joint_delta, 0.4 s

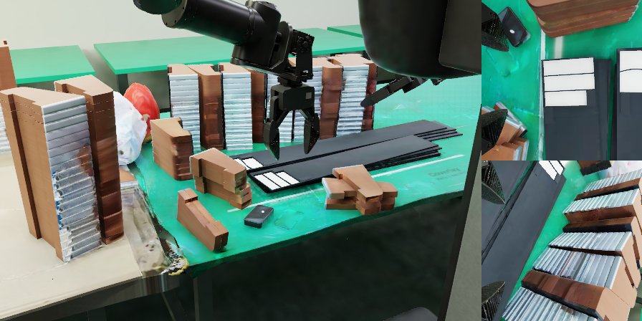R joints 4 -69 38 -119 -55 9 -14, 406 -216 169, 70 39 -60, 49 -87 0, 92. L joints -65 40 -102 -109 146 11 70, 288 83 114, -4 -1 -100, 1 -100 1, 72. Camera -537 591 524, 83 -38 -40, -42 -91 -1

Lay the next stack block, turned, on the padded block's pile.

R500500500500500500500499 L465552519589583601472499
